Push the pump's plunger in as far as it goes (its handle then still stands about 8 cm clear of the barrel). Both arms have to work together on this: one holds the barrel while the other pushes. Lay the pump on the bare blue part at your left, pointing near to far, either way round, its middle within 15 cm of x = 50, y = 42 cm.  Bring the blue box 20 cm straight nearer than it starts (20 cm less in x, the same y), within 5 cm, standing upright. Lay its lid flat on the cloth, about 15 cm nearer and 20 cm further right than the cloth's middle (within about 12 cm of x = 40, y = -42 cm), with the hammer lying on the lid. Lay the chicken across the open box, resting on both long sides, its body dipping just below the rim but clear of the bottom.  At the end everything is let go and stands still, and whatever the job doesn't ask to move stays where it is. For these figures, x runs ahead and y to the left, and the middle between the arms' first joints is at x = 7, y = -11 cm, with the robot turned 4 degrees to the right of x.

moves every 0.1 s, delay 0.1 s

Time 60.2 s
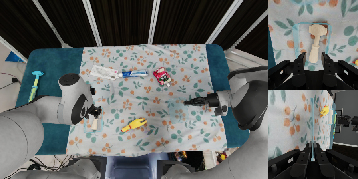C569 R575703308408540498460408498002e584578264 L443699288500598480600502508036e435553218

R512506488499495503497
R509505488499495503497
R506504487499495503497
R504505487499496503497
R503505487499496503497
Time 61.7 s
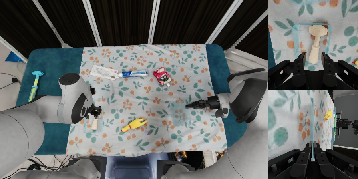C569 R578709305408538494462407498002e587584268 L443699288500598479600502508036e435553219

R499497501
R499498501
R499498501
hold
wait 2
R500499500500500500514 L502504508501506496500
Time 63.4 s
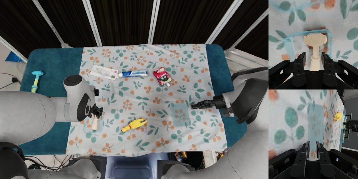C569 R590711305414550493450414495016e587582267 L443710291502598478600496495036e436555236

R529463503500502492500 L505511502502499498500
R528460502500502492500 L505511502502499498500
R526463501499502492500 L505510502502498498500
R527461502499502492500 L505508502
R528461501500502492500 L505505502
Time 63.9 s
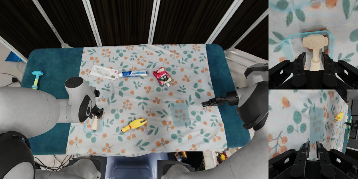C569 R602700306419559494441419495016e586576261 L443713291503598478600496495036e437556240

R526464501500502493500 L505503503
R524466501500502493500 L506502503
R521470501499502494500 L506501503
R517474500499502495500 L505502502
R514477500499502495500 L503502501
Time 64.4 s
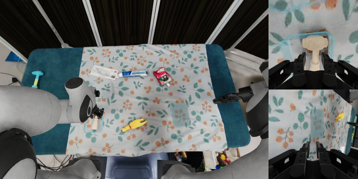C569 R612689307425566494434425494016e585572255 L444714291504598479600495496036e437556241

R511481500500502496500 L502502500
R507485500500502497500 L501501499
R505486499
R504487499499501498500
R504487499
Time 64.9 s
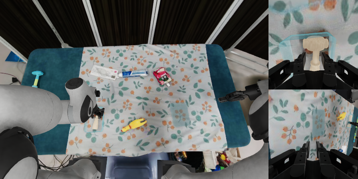C569 R616685308428569495431428494016e585570253 L445715292505598480600495497036e437556241

R505486499499502498500
R505486500
R504487499
R501489499
R499492498
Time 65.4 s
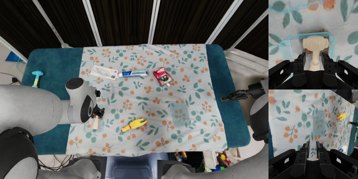C569 R619682308429570495430429494016e585570253 L445715292505598480600495496036e437556241

R498493498
R498494498
R498493499
R498494499
R498495499
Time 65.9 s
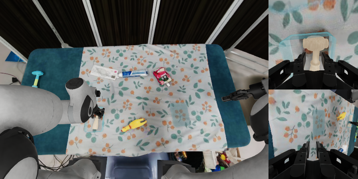C569 R619681308429570495430429495016e585569252 L445715292505598480600495496036e437556241

R498497498
R497500498
R497502498
R498503499
R499502500
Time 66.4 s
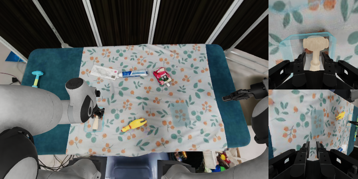C569 R618680307429570495430429496016e584568251 L445715292505598480600495496036e437556241

hold
R501501502
R501501502
R501501502
R501501502
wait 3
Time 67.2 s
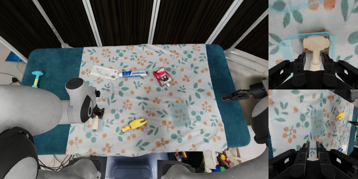C569 R618680307429570495430429496016e584568251 L445715291505598480600495497036e437556241

hold
hold
L500499500500500500464
L500499500500500500464
L500499500500500500466
L500499500500500500480
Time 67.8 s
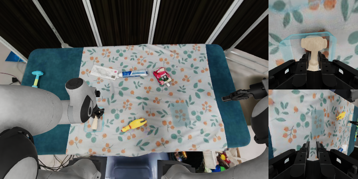C569 R618680307429570495430429496016e584568251 L445715291505598480600495496020e437556241

L500499500500500500481
L500499500500500500481
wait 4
L500487500
L500475500
L500459500
L499447500
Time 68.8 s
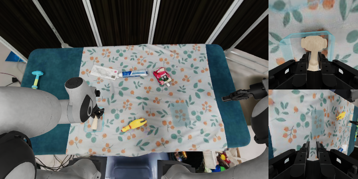C569 R618680307429570495430429496016e584568251 L445712291505598479600494496020e437556238

L507445501
L515446502
L528463502
L537478502501499502490
L545492503
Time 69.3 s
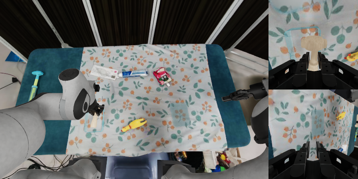C569 R618680307429570495430429496016e584568251 L450695292506598480600493497020e435553219

L550500503
L553502504498498500490
L554503507498497500490
L554505509497497500490
L554507509497497500490
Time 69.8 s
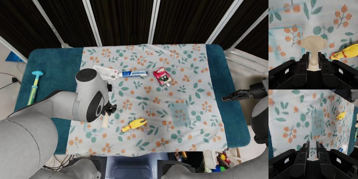C569 R618680307429570495430429496016e584568251 L466692291505598482600495497020e437553216

L555508510497498500490
L556509509497498500490
L557509509497497500490
L557509509497497499490
L557510510497497499490
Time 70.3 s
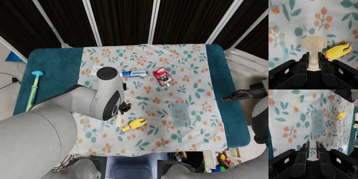C569 R618680307429570495430429496016e584568251 L483691292504598482600495499020e440553222

L557510510497497499490
L558510510498497499490
L559510509498497499490
L559510509498497499490
L559511509498497499490
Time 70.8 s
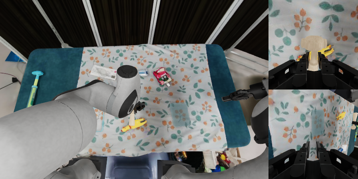C569 R618680307429570495430429496016e584568251 L500691293505598482600495501020e445555229

L558511509498497500490
L557512510
L557512510
L556512510
L556512510498498501490
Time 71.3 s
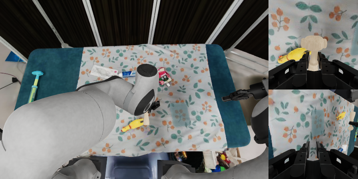C569 R618680308429570495430429496016e584568251 L518691294507598481600494503020e450557237

L555512510
L555512510
L554513509498498502490
L555513509
L555513509
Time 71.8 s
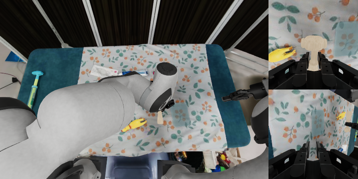C569 R618680308429570495430429496016e584568251 L536691296508598481600493505020e457561245

L555513509
L555514509499498502490
L554519510499498502490
L554525510499498502490
L548537510499498503490
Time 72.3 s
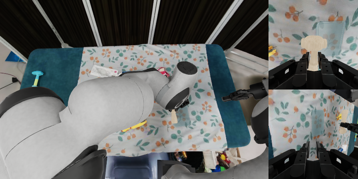C569 R618680308429570495430429496016e584568251 L554691296509598481599492507020e465567251

L541545510499499503490
L531546510499499503490
L524546511
L520541512
L517537511
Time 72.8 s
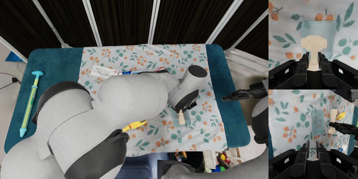C569 R618680308429570495430429496016e584568251 L565700296508597479599493508020e473575258

L515532510
L514529509
L512525508502499502490
L509524508502499502490
L508524508503499502490
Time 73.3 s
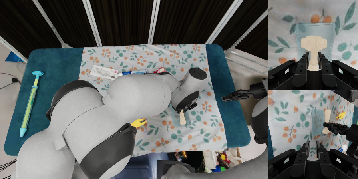C569 R618680308429570495430429496016e584568251 L568706297508597478599493508020e477580261

L506525508503499502490
L506526508502499502490
L506525508
L506523508
L506520508
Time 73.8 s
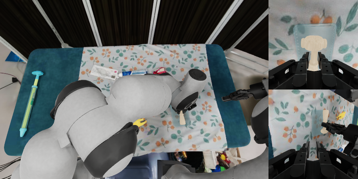C569 R618680308429570496430429496016e584568251 L568709297508597478599494508020e478582262

L506518508
L506517507503500501490
L506516507503500501490
L505515505
L504512503
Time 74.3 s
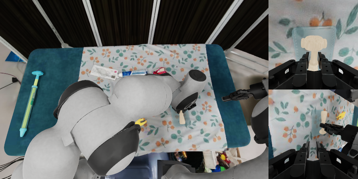C569 R618680308429570496430429496016e584568251 L569711298507598480600494508020e479583262

L503507502
L501501502
L499497502
L498497501
L498498499
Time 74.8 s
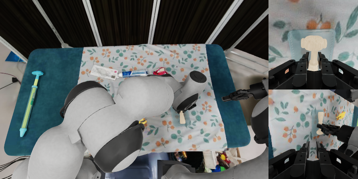C569 R618680308429570495430429496016e584568251 L571714299507598481600494508020e481586263

L498498498
L498498498
L498498498
L498498498
L498498498
L498498498
L498498498
L498498498
L498498498
L498498498
L498498498
L498498498
L498498498
L498499499
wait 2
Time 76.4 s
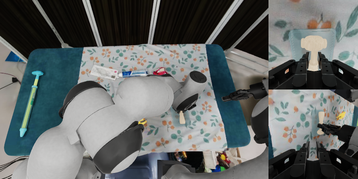C569 R618680308429570495430429496016e584568251 L570714299507598481600495508020e481585263

hold
hold
L500500501499500500521
L500500501499500500521
L500500501500500500521
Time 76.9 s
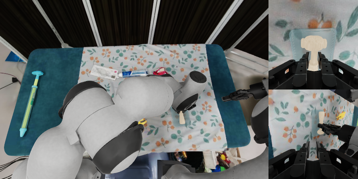C569 R618680308429570495430429496016e584568251 L570714299507598481600495508024e481585263

L501500501500500500512
hold
hold
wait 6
L502488500
L501475500
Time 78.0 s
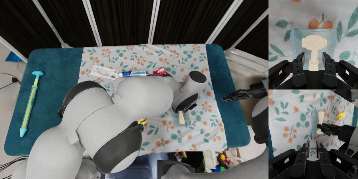C569 R618680308429570495430429496016e584568251 L570713299507598480600495508040e480584263

L496462500
L491452500
L490461499
L476471498
L463483495500500499500
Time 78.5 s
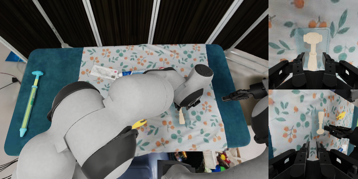C569 R618680308429570495430429496016e584568251 L569701301506598482600495507040e477579260

L452491493
L446493493500501499500
L444493494500502498500
L447492494501502498500
R493501498502496498540 L447492494501502497500
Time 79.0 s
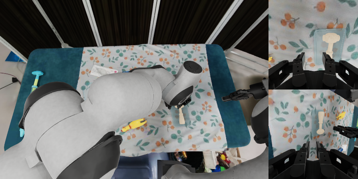C569 R618680308429570495430429496016e584568251 L554697301503598482600498506040e469571255

R485502496503493498540 L448492494502502497500
R479503494504491497540 L449492494502502497500
R470504490505488495533 L449492494502502497500
R464505486506485494520 L448492495502502497500
R461502483507484493508 L449492496502502497500
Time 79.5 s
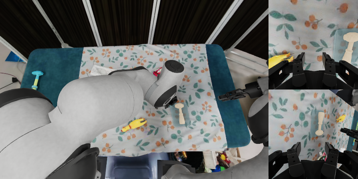C569 R614682308429570492431429487058e582568251 L536694301503598483600498504040e460564249

R458500481508482492500 L448493497503502497500
R457498479508482492500 L448492497503501497500
R458497479509482492500 L449493497503501497500
R458498478509482492500 L449492497503501497500
R459499478509482492500 L449492497503502497500
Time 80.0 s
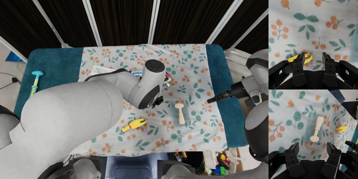C569 R600685306435575484432434468062e576563246 L518692301502599484600498502040e452558241

R460500478509482492500 L451492497503502497500
R460500479509482492500 L450492497503502497500
R460500479510482491500 L450492498503502497500
R462500479510482491500 L451492497503501497500
R462500479510481491500 L451491497503501497500
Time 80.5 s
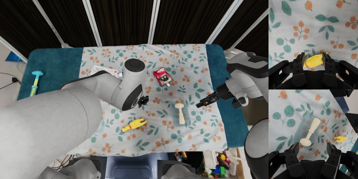C569 R585686302443579479437441448062e571559239 L499689301501599486600499499040e445555232

R461500479510481492500 L451491497503502497500
R463500480510481492500 L452491497503502497500
R463500480510481492500 L451491497503502497500
R464501480510481491500 L450492496503502498500
R465500480511482492500 L450492496503503498500
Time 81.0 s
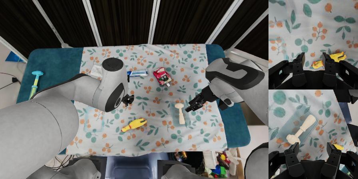C569 R571688299452584475448450431062e566556231 L482687302502599488600498498040e440553224

R465500480511482492500 L449492496503503499500
R465500480511481492500 L448491496503503499500
R467500481511481491500 L449491496503503499500
R467501481511481491500 L449491496503504499500
R467501482512481491500 L449491495503504499500
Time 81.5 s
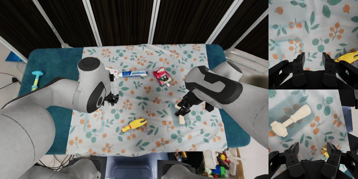C569 R557690295461589474461459418062e563554224 L464684302502599489600497497040e435553216

R468501482512481492500 L451491495503504500500
R468501482512481492500 L451492495503503500500
R469501482512481492500 L451492496503503499500
R470501483512481492500 L452492496502503499500
R470501484512481492500 L451492496502504499500
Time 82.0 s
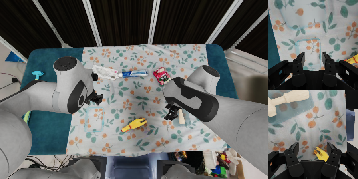C569 R542692291472593476477469408062e560553219 L446682303501600491600498494040e432553210

R470500484512481492500 L451492496503504499500
R471500485512481493500 L453493496503504499500
R472500485513481493500 L453493495503503499500
R472500486513481493500 L453493495503503499500
R473500486513481493500 L455493496503503499500
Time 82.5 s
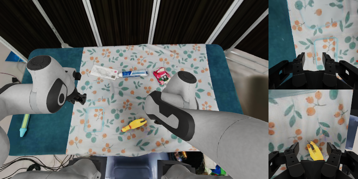C569 R528694287481596479497478402062e557553216 L427679303501600493600499492040e431554206

R473500487513481493500 L454493497503504499500
R472500487513482493500 L454492498503504499500
R473500488513483493500 L454491499503504500500
R472501489513483493500 L453490501502504500500
R471502489513483493500 L452490502502504500500
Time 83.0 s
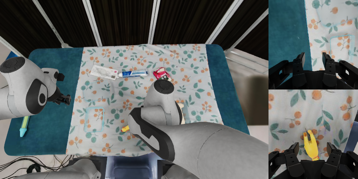C569 R515696284490598486518488402062e554553214 L410677302501600495599499490040e430554204

R472502490512483493500 L453491502502504499500
R474503492511485494500 L452493502502503500500
R477504493510486495500 L452494502501503500500
R483505496509489496500 L451496503501503500500
R488506498507492497500 L451497504500504500500
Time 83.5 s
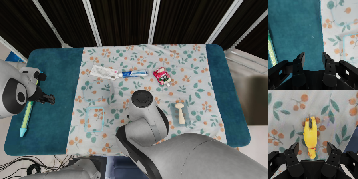C569 R503696280497600494536496407062e552553213 L393673301501600499599499488040e429554203

R493505500506495497500 L462501505499503500500
R497504501505497498500 L465502505499503500500
R499503502504498498500 L469503505499503501500
R499502503504499499500 L471503504499503501500
R499502503504499499500 L473503504499503501500
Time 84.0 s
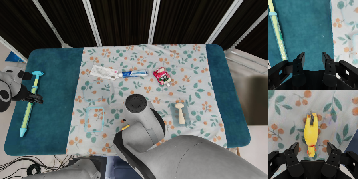C569 R501696279499600496541497409062e551553213 L381671302501600500599499486040e428554206

R499502503504499499500 L475503503499503500500
R500502502503499499500 L478503503
R501502500 L481504503
R502502500 L483504503
R503501500 L484504503
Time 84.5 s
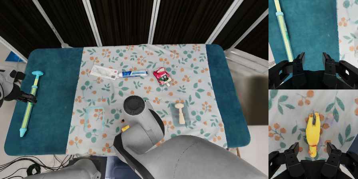C569 R500697280500600499542499409062e550553214 L374670302500600501599500485040e427554208

R504500500 L485504503
R503500500 L486504503
R502499500 L489504503
L491504503
L493504503
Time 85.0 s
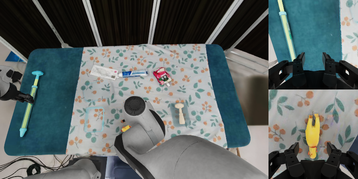C569 R501697280500600500542499409062e550553214 L371670302500600500599500485040e426554210

L494505503
L495505503
L495505503
L495505503
L497503503
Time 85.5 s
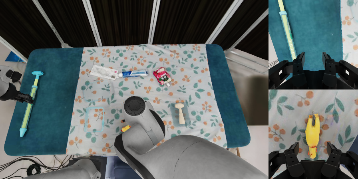C569 R501697280500600500542499409062e550553214 L370670302500600500599500484040e426554211

L499502503
L501500503
L502499502
L503499501
L503499501
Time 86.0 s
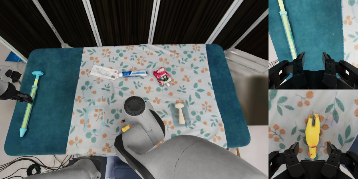C569 R501697280500600500542499409062e550553214 L369671302500600499599499484040e425554213

L503499501
L502499501
L502499500
hold
hold
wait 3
